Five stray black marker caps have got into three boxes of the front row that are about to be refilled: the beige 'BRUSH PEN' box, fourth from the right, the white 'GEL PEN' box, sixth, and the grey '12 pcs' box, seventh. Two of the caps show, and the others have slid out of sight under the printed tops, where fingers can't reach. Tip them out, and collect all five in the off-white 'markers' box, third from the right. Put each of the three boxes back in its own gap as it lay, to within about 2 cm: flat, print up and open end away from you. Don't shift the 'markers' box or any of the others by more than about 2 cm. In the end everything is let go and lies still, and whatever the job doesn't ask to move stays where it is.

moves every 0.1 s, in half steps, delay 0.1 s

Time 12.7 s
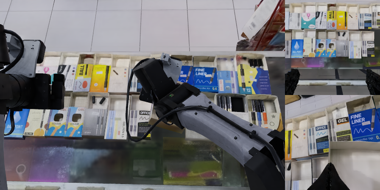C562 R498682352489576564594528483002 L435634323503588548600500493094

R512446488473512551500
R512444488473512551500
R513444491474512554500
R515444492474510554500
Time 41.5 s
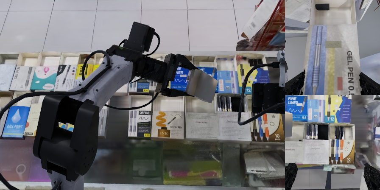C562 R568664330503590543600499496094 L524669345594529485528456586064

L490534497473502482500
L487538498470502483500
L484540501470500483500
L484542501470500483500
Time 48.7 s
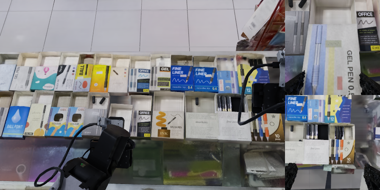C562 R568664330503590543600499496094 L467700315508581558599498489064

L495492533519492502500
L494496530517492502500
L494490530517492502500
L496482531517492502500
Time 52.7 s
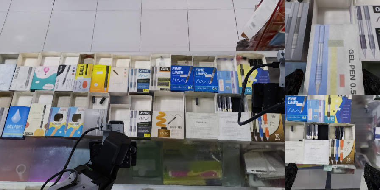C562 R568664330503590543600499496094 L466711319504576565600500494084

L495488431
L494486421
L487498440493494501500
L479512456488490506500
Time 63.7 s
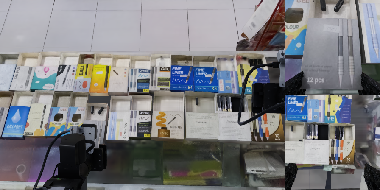C562 R568664330503590543600499496094 L447711317506575565600499493067

L501392503
L501410503
L501456489491500500500
L499510475482500500500
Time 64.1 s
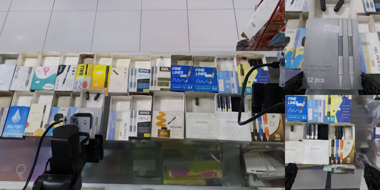C562 R568664330503590543600499496094 L447695320505570571600499493067

L500516478482500500500
L501504489491500500500
L501498494494500499500
L500494500
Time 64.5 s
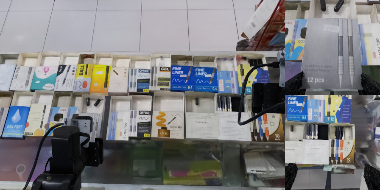C562 R568664330503590543600499496094 L447698317505575566600499493067

L500490504
L501488507
L502492505
L501496503
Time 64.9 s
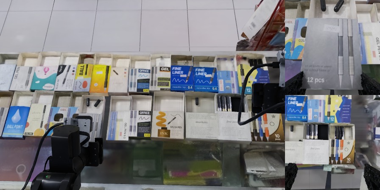C562 R568664330503590543600499496094 L447697317505576565600499493067

hold
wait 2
L530484499489496490500
L557466497476494480500
L577454497471490473500
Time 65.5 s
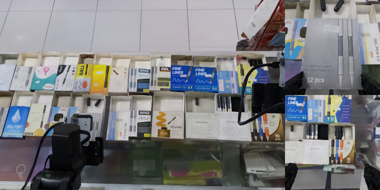C562 R568664330503590543600499496094 L449695318508577564600497492067

L574462489465482472500
L554488475464480478500
L555492473464480478500
L559490475464480478500
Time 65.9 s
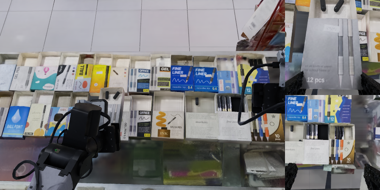C562 R568664330503590543600499496094 L463686319518583554598482495067

L563486479466482479500
L570482485466484479500
L572482484466484479500
L574482485466484479500
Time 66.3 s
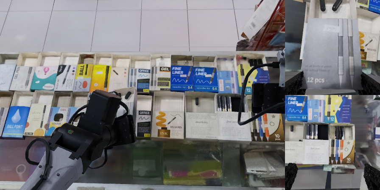C562 R568664330503590543600499496094 L474682320524587543596472503067

L577482484466484479500
L577482484464484478500
L577484484464486478500
L578484486464486478500
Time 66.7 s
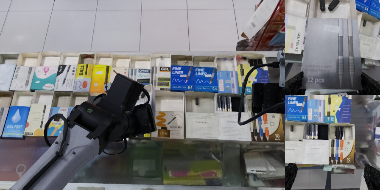C562 R568664330503590543600499496094 L488676321533589533592462512067

L579484487464486478500
L578484486463488480500
L577486488461488479500
L579486489461488479500
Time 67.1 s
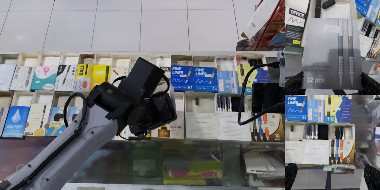C562 R568664330503590543600499496094 L501672322542588523586453522067

L572488488463490480500
L574488489461490479500
L577488493458490477500
L563494493463492480500
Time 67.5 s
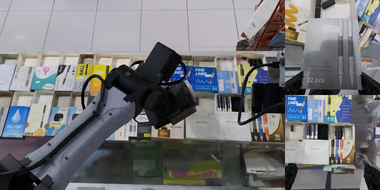C562 R568664330503590543600499496094 L514667324552584514578447532067

L565498494459492478500
L569500495455490474500
L573500506452490470500
L569504509451490468500
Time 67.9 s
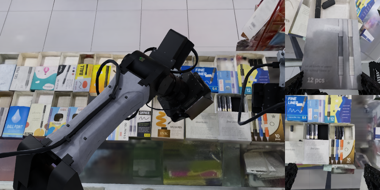C562 R568664330503590543600499496094 L524665327562579503569444545067

L549506517450488465500
L533504523454488462500
L506504534455488460500
L491506538456488459500
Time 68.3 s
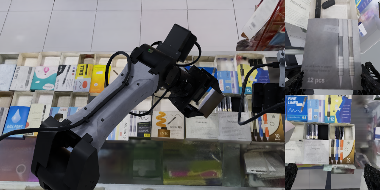C562 R568664330503590543600499496094 L531667330573568491558446561067

L481512535454490458500
L477520529453492460500
L475526524450494460500
L474526521450494460500
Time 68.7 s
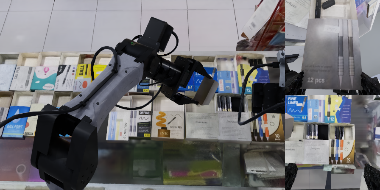C562 R568664330503590543600499496094 L527666338585551488542448575067

L483518507461498470500
L484516506463498471500
L486514502466500470500
L482518505465498472500
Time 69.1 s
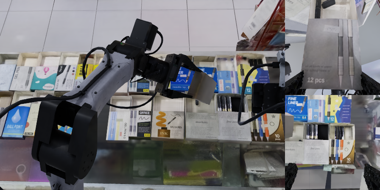C562 R568664330503590543600499496094 L524667343592536485531455583067

L483522503470500479500
L487522500473500482500
L488520497475502483500
L487524496473500482500
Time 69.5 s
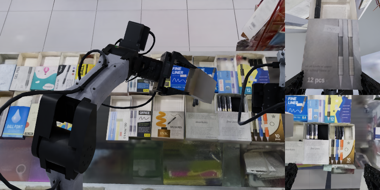C562 R568664330503590543600499496094 L522668345595526484526460588067

L483528498473500482500
L482528500472500484500
L484524501475500483500
L488522497479502488500
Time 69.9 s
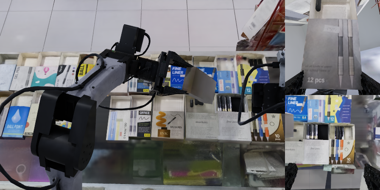C562 R568664330503590543600499496094 L520669347597519485521465591067

L491522491482502491500
L494520488486504493500
L494522486487504496500
L494524486486504498500
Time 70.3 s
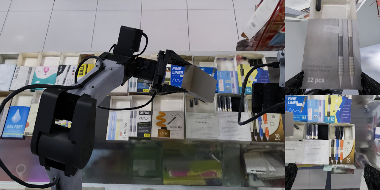C562 R568664330503590543600499496094 L520668348598515485519466592067

L492526485486504498500
L493524488486502498500
L494518490489502499500
L497506496
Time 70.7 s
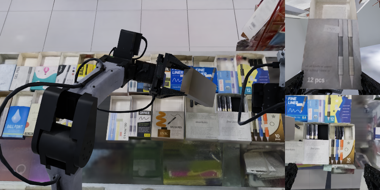C562 R568664330503590543600499496094 L519671346598514483520471593067

hold
L502496501
L502496501
L501496503
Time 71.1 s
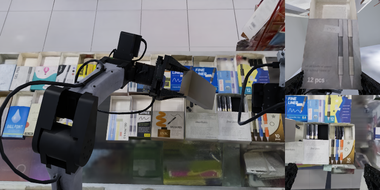C562 R568664330503590543600499496094 L519672346598513482521472594067

L501496503
L501496503
L501496503
hold
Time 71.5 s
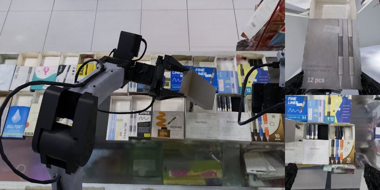C562 R568664330503590543600499496094 L519672346598513482521473594067

hold
hold
hold
hold
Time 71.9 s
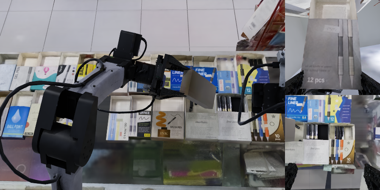C562 R568664330503590543600499496094 L519671346598513482521472594067

hold
L512492488513502511500
L525484476524506520500
L534474467534508530500
L540470455538510536500
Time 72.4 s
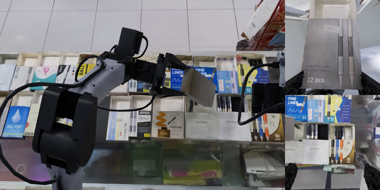C562 R568664330503590543600499496094 L520670346597518482523467592067

L538462445541512540500
L531450444544510541500
L525442448547510540500
L523442449549510541500
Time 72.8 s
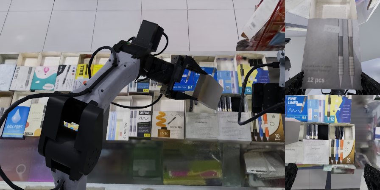C562 R568664330503590543600499496094 L528667340591537480536457583067

L520452450547508540500
L517460451547508540500
L502468454547508540500
L489470459550506540500
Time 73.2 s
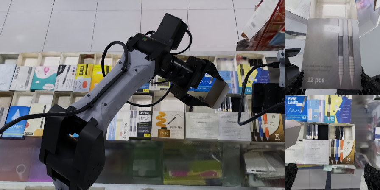C562 R568664330503590543600499496094 L534662332581556482551450570067

L461478466552506540500
L440482469552506539500
L418494472552508539500
L403512471552508540500
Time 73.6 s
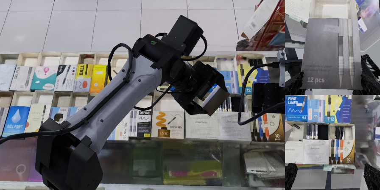C562 R568664330503590543600499496094 L531660326569572491563447556067

L396526472549510541500
L396530476548510539500
L416520486541508531500
L415518492540508528500
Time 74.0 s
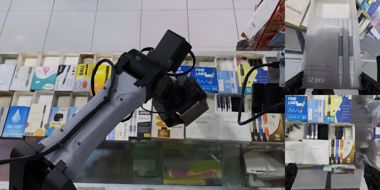C562 R568664330503590543600499496094 L518664321555583501575450543067

L412516498542508527500
L412518498541508526500
L409514505543506525500
L407512513546506524500
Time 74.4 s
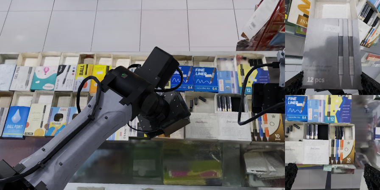C562 R568664330503590543600499496094 L506669316545589507583456533067

L404516514546506524500
L404516516546506524500
L405516518546506524500
L405518518546508524500
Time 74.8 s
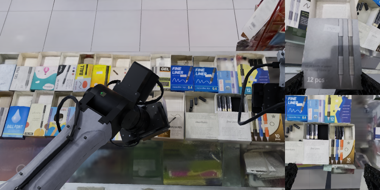C562 R568664330503590543600499496094 L493673314535592517589461523067

L405520521545508526500
L405522521547508527500
L407520522547508527500
L406522524549508528500
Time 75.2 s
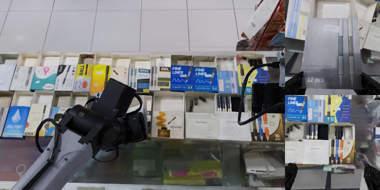C562 R568664330503590543600499496094 L479679313527592528594468514067

L407522526549508528500
L413520529546508529500
L415522530548510530500
L414522532549510532500
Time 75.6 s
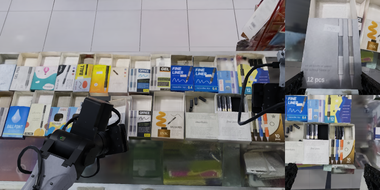C562 R568664330503590543600499496094 L466685313519590540597477506067

L423518530548510530500
L431512533546508529500
L438506537546508529500
L454498536540506524500
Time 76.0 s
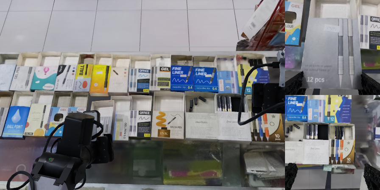C562 R568664330503590543600499496094 L455692313512586550599487498067

L465490532535504519500
L471486533534502517500
L474498527529498514500
L478508523523496511500
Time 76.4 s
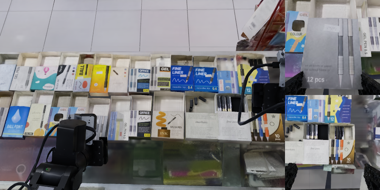C562 R568664330503590543600499496094 L451694314509582557600494493067

L482506523521496508500
L484506523521494508500
L485506522519492507500
L486508520517492506500
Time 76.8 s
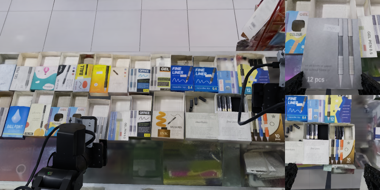C562 R568664330503590543600499496094 L451698315508580559600496492067

L486502520517492506500
L486500520517492506500
L486502520517492506500
L485504517515492505500
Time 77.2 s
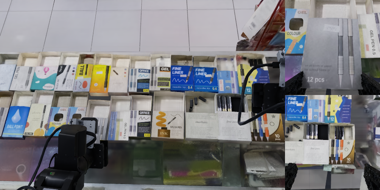C562 R568664330503590543600499496094 L451700315508580560600496492067

L484502515515492505500
L486494515517494506500
L486492515517494506500
L486490515515492505500
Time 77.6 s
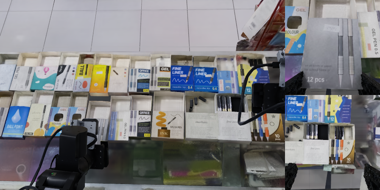C562 R568664330503590543600499496094 L451701315508580560600496491067

L486490515515492505500
L486490515515492505500
L487488514513492504500
L491486514512494503500
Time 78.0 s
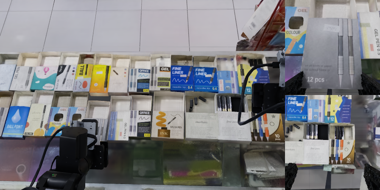C562 R568664330503590543600499496094 L450702315506579561600498492067

L494486513510496503500
L499494506
L499498502
hold
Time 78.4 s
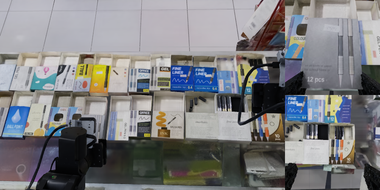C562 R568664330503590543600499496094 L448700317503576565600500495067

hold
L501510498
L498520499
L496526498
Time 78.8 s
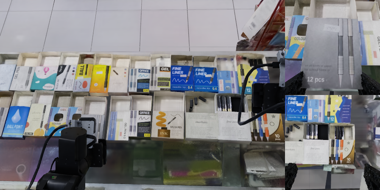C562 R568664330503590543600499496094 L448700317503575566600500495067

L500528500
L501524503
L503522504
L501522503
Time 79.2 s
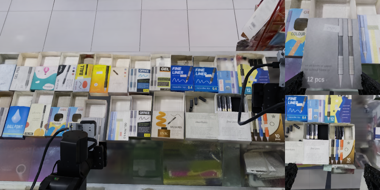C562 R568664330503590543600499496094 L448704317503576565600500495067

L501522503
L501528503
L503530504
L503526504
